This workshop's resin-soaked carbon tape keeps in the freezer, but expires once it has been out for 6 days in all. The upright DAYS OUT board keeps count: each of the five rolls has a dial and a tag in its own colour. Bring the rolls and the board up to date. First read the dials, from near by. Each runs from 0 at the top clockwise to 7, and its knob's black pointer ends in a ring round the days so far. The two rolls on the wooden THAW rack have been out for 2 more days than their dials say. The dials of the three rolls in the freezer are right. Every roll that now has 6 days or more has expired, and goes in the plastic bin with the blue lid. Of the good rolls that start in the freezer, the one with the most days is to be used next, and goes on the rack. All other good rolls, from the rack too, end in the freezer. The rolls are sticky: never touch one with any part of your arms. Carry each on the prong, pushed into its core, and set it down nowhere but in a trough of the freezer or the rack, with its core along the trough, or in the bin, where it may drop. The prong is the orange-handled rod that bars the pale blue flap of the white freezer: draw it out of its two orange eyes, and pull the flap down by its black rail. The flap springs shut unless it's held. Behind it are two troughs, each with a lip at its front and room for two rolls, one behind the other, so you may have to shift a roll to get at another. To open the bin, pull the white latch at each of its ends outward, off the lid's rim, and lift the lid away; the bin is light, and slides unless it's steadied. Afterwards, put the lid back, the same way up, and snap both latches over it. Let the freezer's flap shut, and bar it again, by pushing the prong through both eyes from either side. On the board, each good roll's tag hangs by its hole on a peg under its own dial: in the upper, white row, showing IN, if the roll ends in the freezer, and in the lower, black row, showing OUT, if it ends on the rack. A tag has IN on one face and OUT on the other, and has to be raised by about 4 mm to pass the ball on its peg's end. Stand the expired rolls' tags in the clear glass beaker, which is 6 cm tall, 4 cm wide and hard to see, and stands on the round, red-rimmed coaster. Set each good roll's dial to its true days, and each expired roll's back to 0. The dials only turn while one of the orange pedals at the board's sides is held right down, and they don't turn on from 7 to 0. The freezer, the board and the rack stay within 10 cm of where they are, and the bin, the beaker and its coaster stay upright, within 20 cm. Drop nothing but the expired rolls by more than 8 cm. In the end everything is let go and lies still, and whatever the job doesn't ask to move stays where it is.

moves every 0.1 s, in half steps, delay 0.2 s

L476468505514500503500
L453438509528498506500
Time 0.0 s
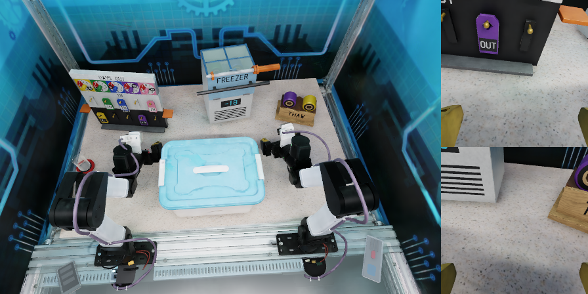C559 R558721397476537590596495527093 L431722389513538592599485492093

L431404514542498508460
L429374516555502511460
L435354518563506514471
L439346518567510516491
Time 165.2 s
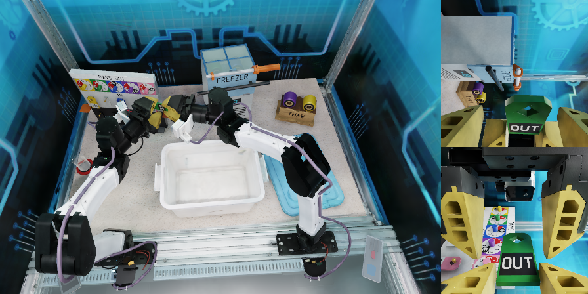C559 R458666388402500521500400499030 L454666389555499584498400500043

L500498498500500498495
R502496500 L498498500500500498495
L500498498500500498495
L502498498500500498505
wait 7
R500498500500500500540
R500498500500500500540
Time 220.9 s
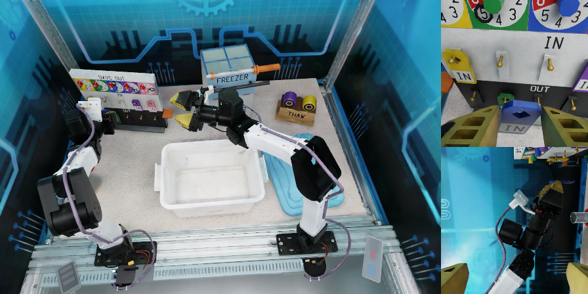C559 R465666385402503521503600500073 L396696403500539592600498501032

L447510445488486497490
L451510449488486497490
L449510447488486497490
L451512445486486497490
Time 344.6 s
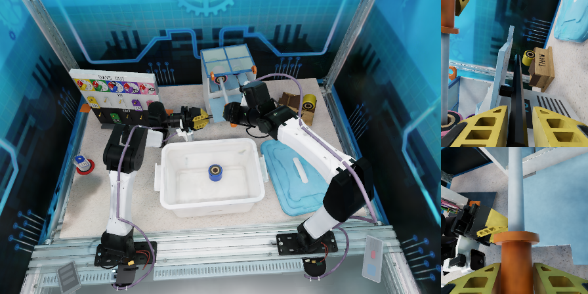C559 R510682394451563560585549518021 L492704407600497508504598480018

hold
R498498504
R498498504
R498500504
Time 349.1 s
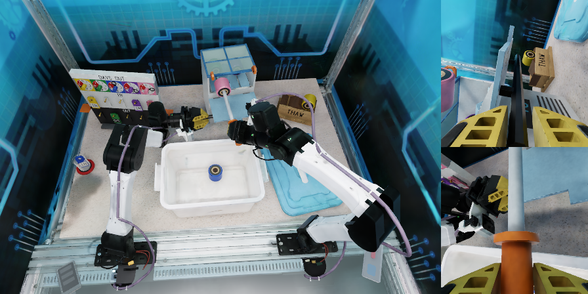C559 R514678372448560561583551521021 L492704407600497508504598480018

R572532462489498489490
R577532488489498489490
R574530506491494489490
R562534508489492489490
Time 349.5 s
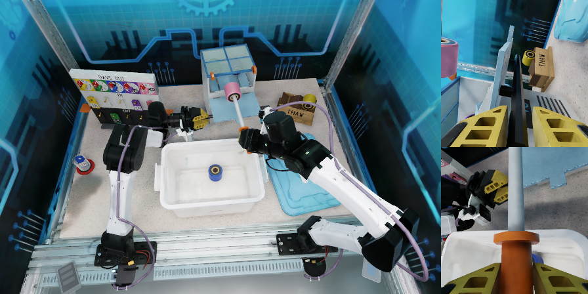C559 R524677367449559563583552519021 L492704407600497508504598480018

R546530509491486489490
R527524512492482492490
R517520515492484494490
R509522519490490495490
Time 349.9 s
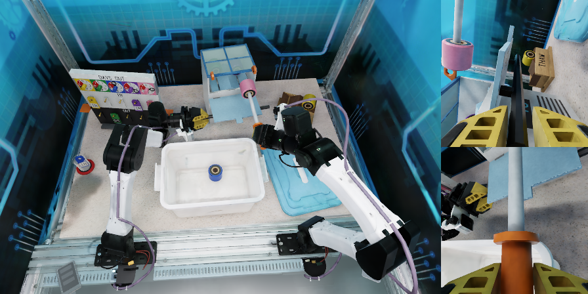C559 R534678371452560564585550517021 L492704407600497508504598480018

R495520518490490495490
R491514520492490498490
R491506523496490498490
R490498527498492500490
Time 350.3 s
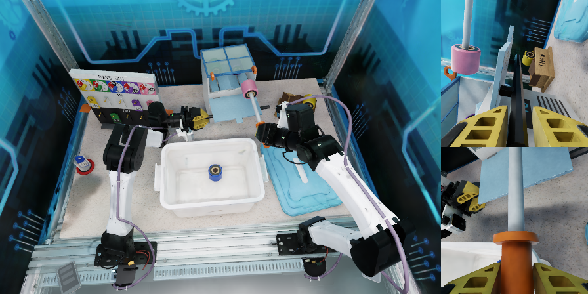C559 R536682374453563562586549516021 L492704407600497508504598480018

R490492531500492500490
R488488533502492502490
R488486533504492502490
R488486533504492502490
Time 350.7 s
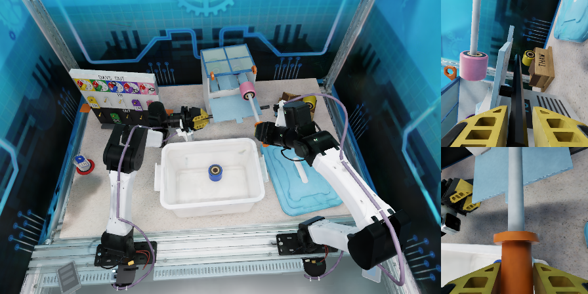C559 R535683377453565560586548515021 L492704407600497508504598480018

R488486529504492502490
R490488531502492502490
R490488531502494502490
R490490529502494500490
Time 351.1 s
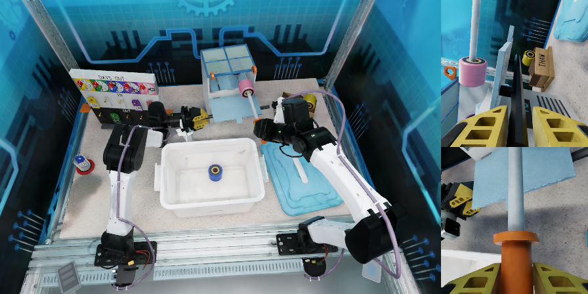C559 R534684379453564560586549516021 L492704407600497508504598480018

R493490524502494500490
R493488518502494500490
R495488516502494500490
R495490516502494500490
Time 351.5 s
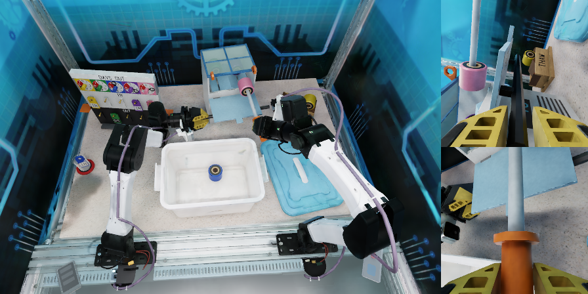C559 R534684381453565560586549515021 L492704407600497508504598480018

R495492514502494500490
R495494510500494500490
R496496504
R496498500
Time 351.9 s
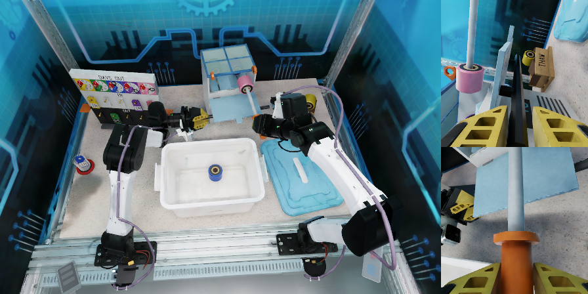C559 R534683383452564560586548517021 L492704407600497508504598480018

R498502498
R500504498
R502504498
R502504498
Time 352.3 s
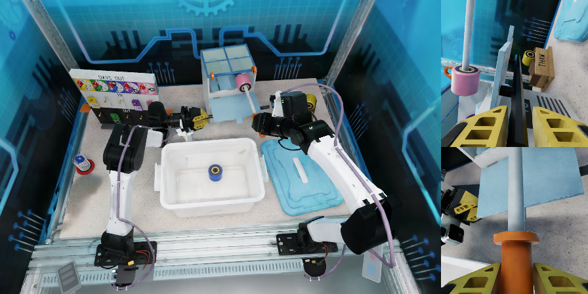C559 R533682383451563560585549519021 L492704407600497508504598480018

R502504498
R502504498
R502504498
R502504498
R502504498
R497502510
R495502524500500500490
R492502532
R492500536
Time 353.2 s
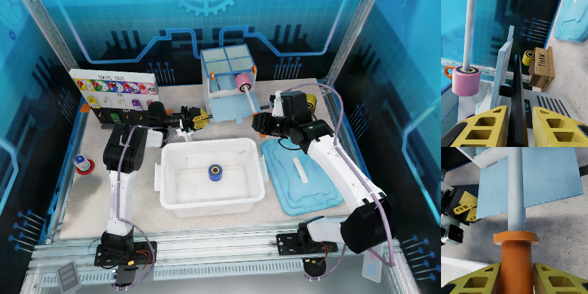C559 R533682385451564559585549518021 L492704407600497508504598480018

R490496537
R490490539506498502490
R490488541506498502490
R489486543508500504490
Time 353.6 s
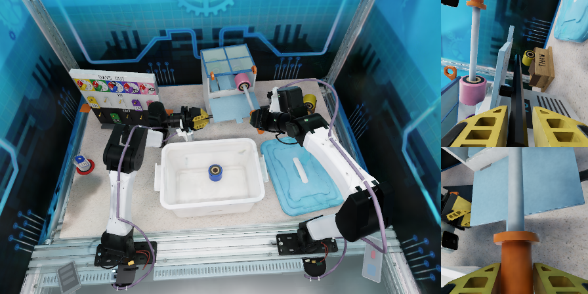C559 R532684390452566558586548517021 L492704407600497508504598480018

R488488541508500504490
R490490537508498502490
R490490533508498502490
R492490534510500503490
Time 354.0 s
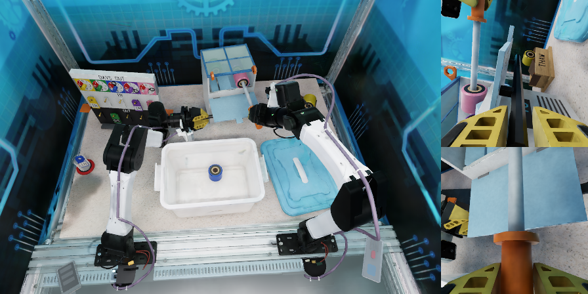C559 R531685395452567557586548516021 L492704407600497508504598480018

R493492524508500502490
R495490518508500502490
R495484516510500505490
R495480516512500505490
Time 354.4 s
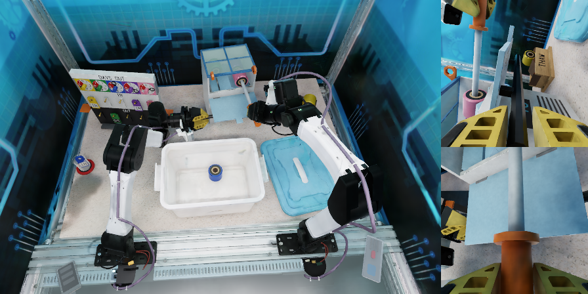C559 R531686397452567557586548516021 L492704407600497508504598480018

R495490516512500505490
R493500516510500505490
R495504512508500502490
R496516508506500502490
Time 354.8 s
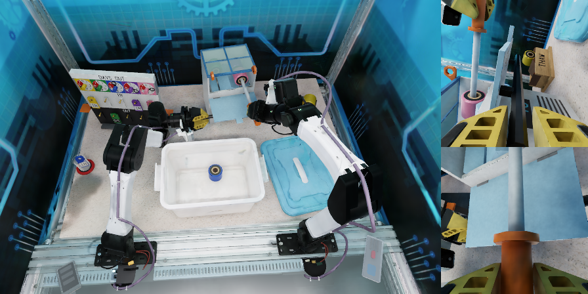C559 R530685398451565559586549517021 L492704407600497508504598480018

R498526504
R498530502
R498528500
R498526502502500500490
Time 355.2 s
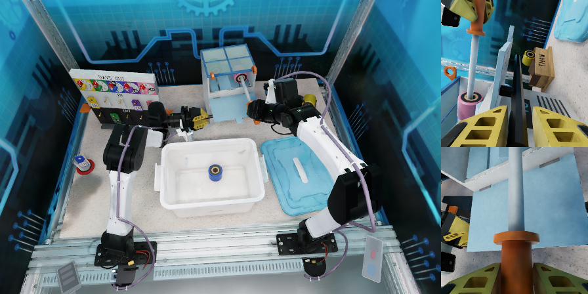C559 R530686399451564560585549518021 L492704407600497508504598480018

R498524502
R498520500
R498518500500500500490
R500516500
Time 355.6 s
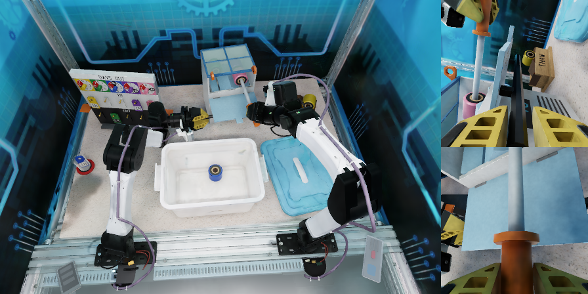C559 R530688399451564560585549518021 L492704407600497508504598480018

R498516500
R500516500
R500516500
R500514500
R498510500
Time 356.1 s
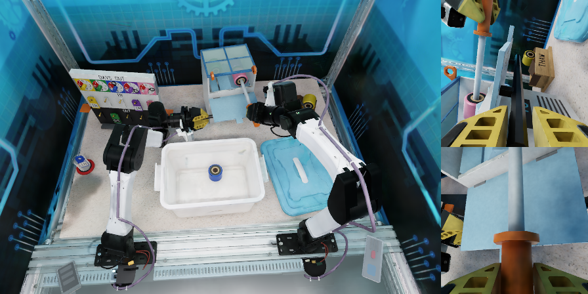C559 R530689399451564559585549518021 L492704407600497508504598480018

R500508498
R500506498
R500506496
R500504496
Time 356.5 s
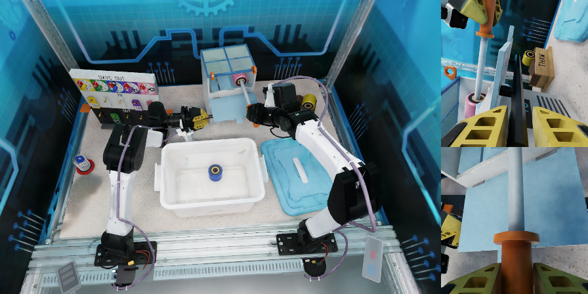C559 R530689399451563560585549518021 L492704407600497508504598480018

R500504496
R500504496
R500504496
R500504496
R500504496
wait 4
R503502490
R505500484
R507498478
R508492474498500500490
R510492467
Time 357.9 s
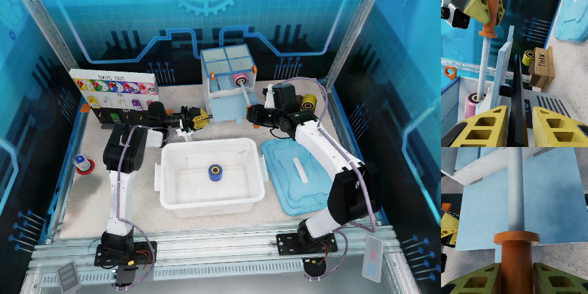C559 R530690399451564560585549518021 L492704407600497508504598480018

R510492463
R511492457
R511494457
R513494457
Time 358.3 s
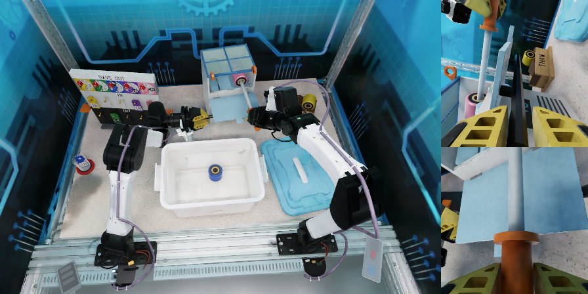C559 R531690395451564560585549518021 L492704407600497508504598480018

R511494457
R511496455
R511496455
R511496451
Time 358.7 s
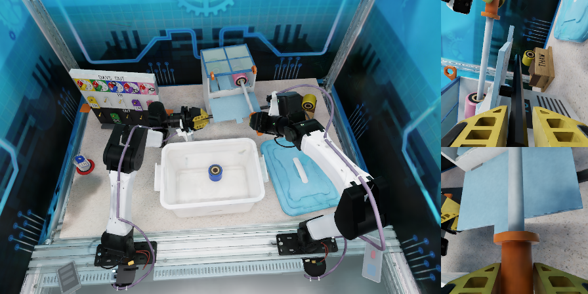C559 R533690390451563560585549519021 L492704407600497508504598480018

R511492449496504500490
R509484440500504500490
R506480434502506500490
R484476431502506500490
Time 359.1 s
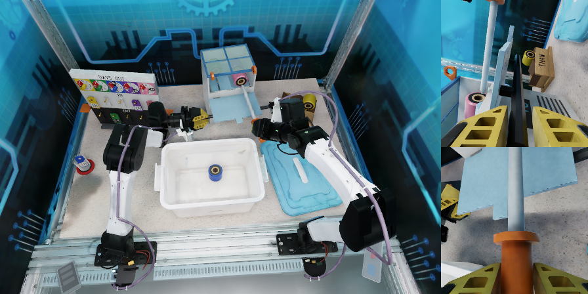C559 R534690383450564559585549519021 L492704407600497508504598480018

R464474434504506498490
R453476443504506498490
R452474457498512500490
R453468473492520502490
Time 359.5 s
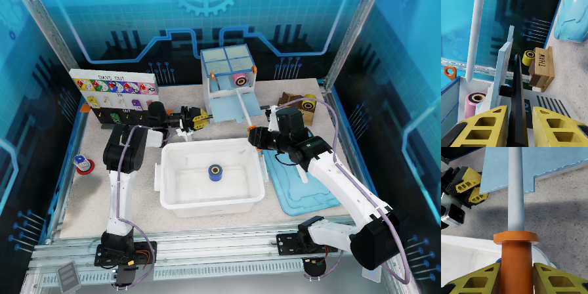C559 R526686372447562559584548525021 L492704407600497508504598480018

R471466490494522502490
R469456514498518504490
R470458528500512506490
R471466542500508504490
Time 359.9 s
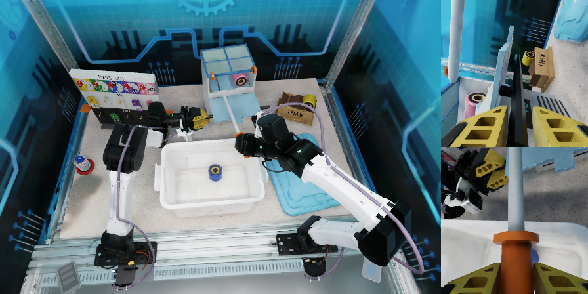C559 R518684367449564557585548522021 L492704407600497508504598480018

R475472547502504504490
R483476551504504504490
R485474553506504504490
R486470561508504506490
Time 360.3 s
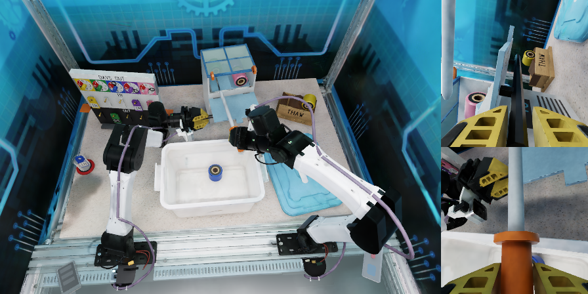C559 R514684372450566556586547520021 L492704407600497508504598480018

R484464565510502509490
R482468567512500509490
R480472567514500509490
R478476565514500509490
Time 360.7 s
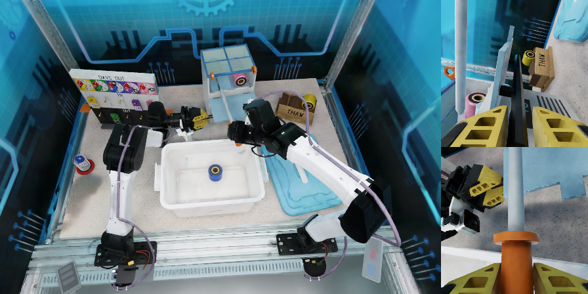C559 R513686380452568556587547517021 L492704407600497508504598480018

R478476567514498509490
R478476569514498509490
R478474571514500509490
R480476565514500509490
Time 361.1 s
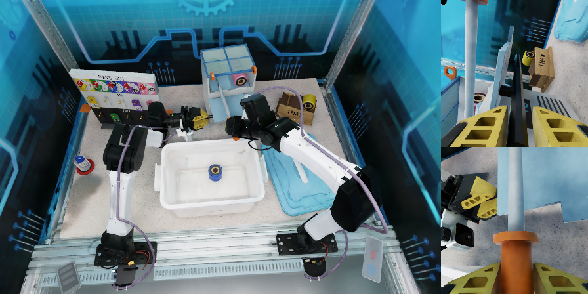C559 R512690387453568556587547516021 L492704407600497508504598480018

R483478557512500507490
R485480549510500507490
R487480543508500506490
R490482539508500504490
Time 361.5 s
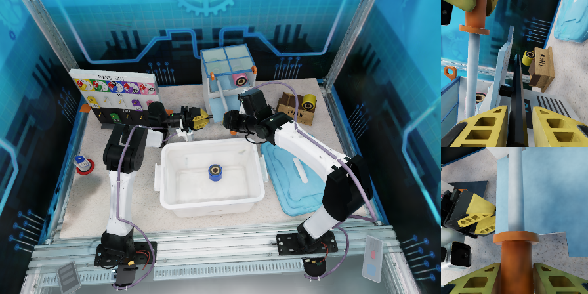C559 R510691394452566557586548517021 L492704407600497508504598480018

R492480532508500504490
R492482530506500504490
R492484532506500504490
R492486536506500504490
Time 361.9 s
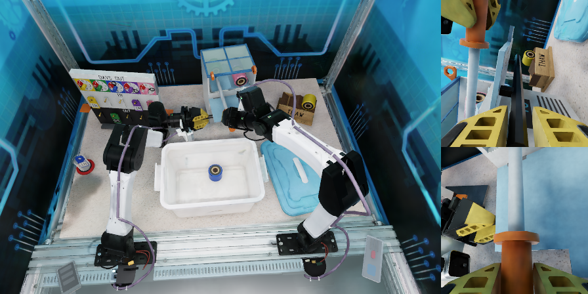C559 R509692396452566558586548518021 L492704407600497508504598480018

R492488536506500504490
R494486528
R495486522
R497486518
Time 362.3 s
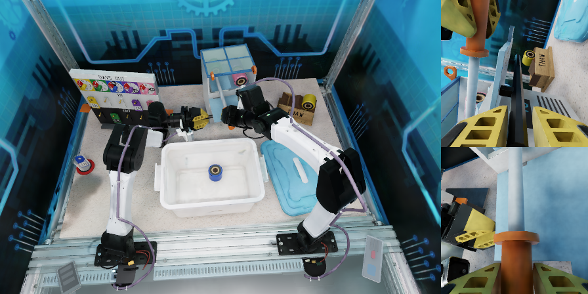C559 R509692399451565558586548518021 L492704407600497508504598480018

R497486518
R497486518
R497486518
R497486516
R497486510
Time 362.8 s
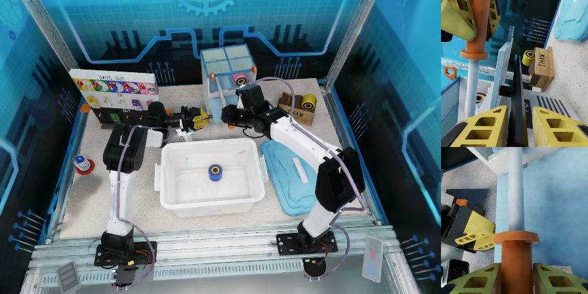C559 R508692400451565558586549518021 L492704407600497508504598480018

R498486506
R496486504
R498490504
R498494502
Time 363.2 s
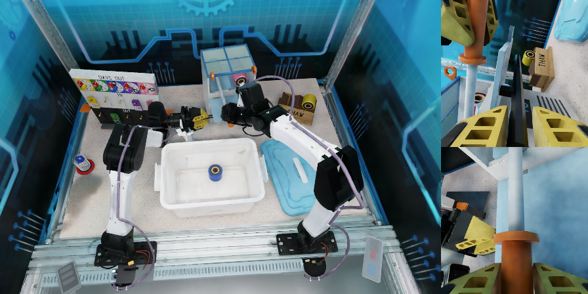C559 R508691401451564559585549518021 L492704407600497508504598480018

hold
hold
R500498502500502500490
R500498502
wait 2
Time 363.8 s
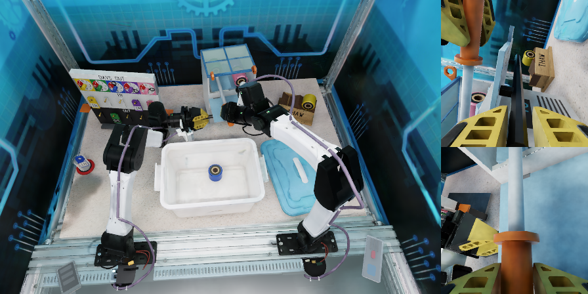C559 R508690401450564559585549519021 L492704407600497508504598480018

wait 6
R500502504
R500502508
R497502512
R499502512
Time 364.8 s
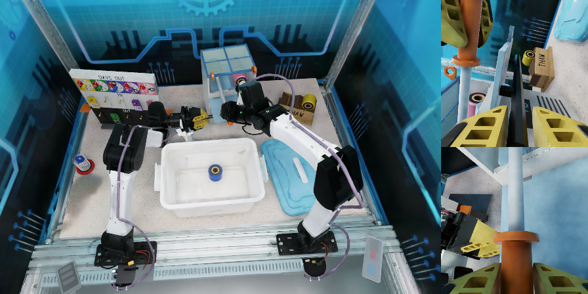C559 R508690402450563559585549519021 L492704407600497508504598480018

R501502514
R503502514
R506504508
R506504502
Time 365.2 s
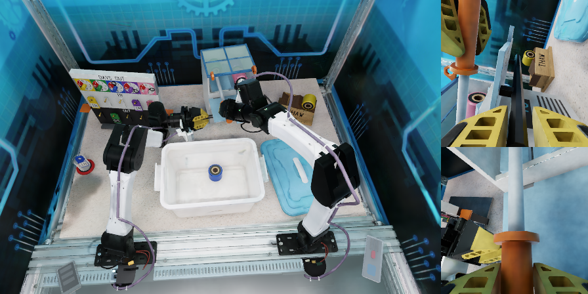C559 R507689405450563560585550518021 L492704407600497508504598480018

R506504498
R506506498
R506504498
R506504498
R506506498
R506506498
R504506496
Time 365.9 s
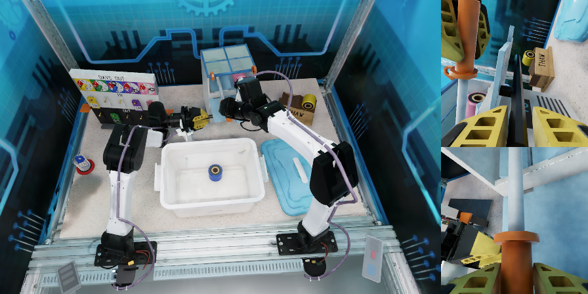C559 R507689406451563560585550518021 L492704407600497508504598480018

R502504496
R500504496
R498502496
hold
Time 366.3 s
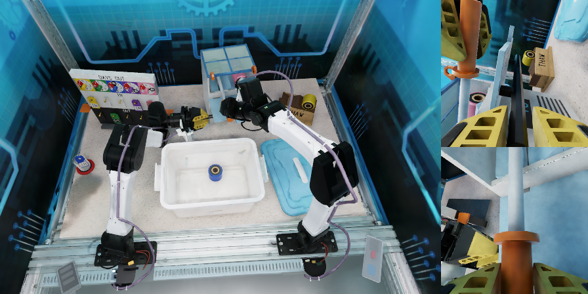C559 R508690406451564560585549517021 L492704407600497508504598480018

hold
R496502508
R493502518
R492502528
R492504532
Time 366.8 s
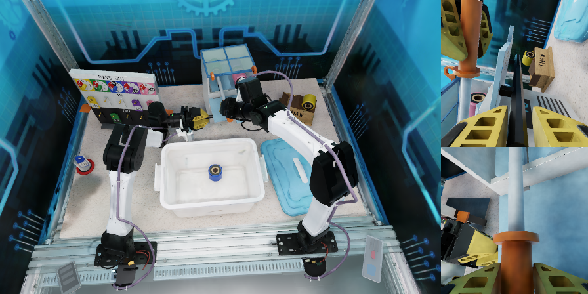C559 R507690406451564559585549518021 L492704407600497508504598480018

R494502532
R494502532
R497502520498500498490
R500506508
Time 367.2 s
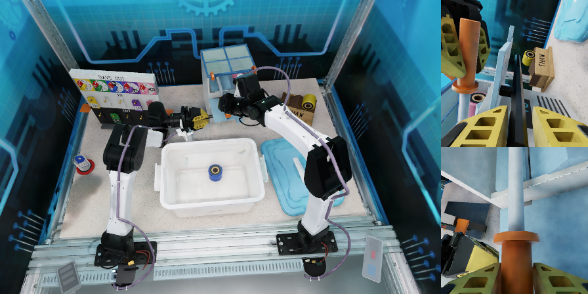C559 R506690412451563560585549518021 L492704407600497508504598480018

R502498498
R502488494496500498490
R502476496
R502472498
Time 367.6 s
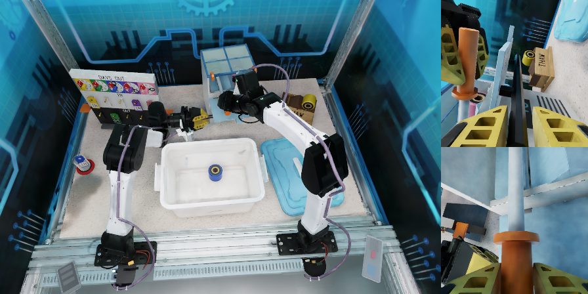C559 R506689413451565559586549517021 L492704407600497508504598480018

R500472500
R498468502
R496472506504500502490
R498480506
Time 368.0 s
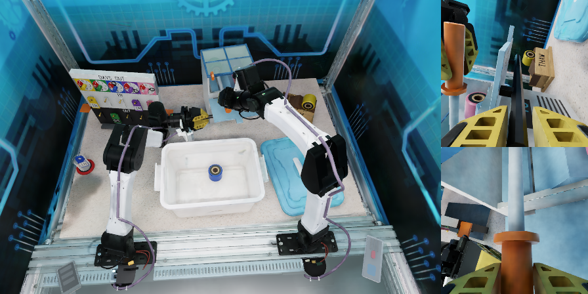C559 R506685412452566558586548516021 L492704407600497508504598480018

R498490504
R498490504
R498488506
R496488506506500502490
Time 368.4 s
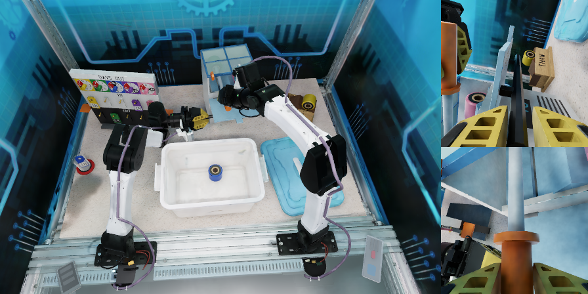C559 R506684412452566558586548516021 L492704407600497508504598480018

R496488506506500502490
R496488506506500502490
R496488506506500502490
R496488506506500502490
R496488506506500502490
R498488506506500502490
R498490506
R498492504
R498494502
R500496500
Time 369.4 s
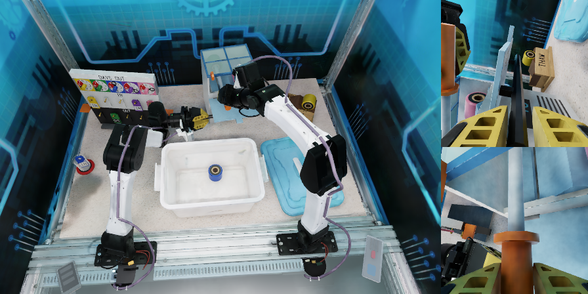C559 R506683413451565559586549517021 L492704407600497508504598480018

hold
hold
hold
hold
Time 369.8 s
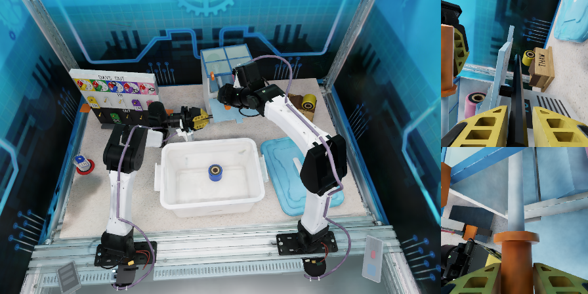C559 R505682413451564559585549518021 L492704407600497508504598480018

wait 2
R504498494
R507494488
R507494480
R510494471
R512492461
R515486457
R513482455
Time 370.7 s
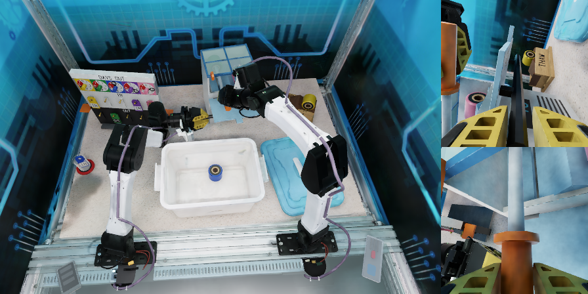C559 R507684411452565558586548517021 L492704407600497508504598480018

R509484454
R507490454
R507494456
R511496457
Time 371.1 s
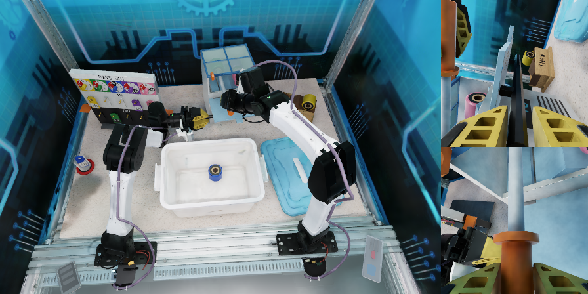C559 R508682405451564559585549519021 L492704407600497508504598480018

R510494459
R508492468
R508492472500506504490
R508496474500506504490
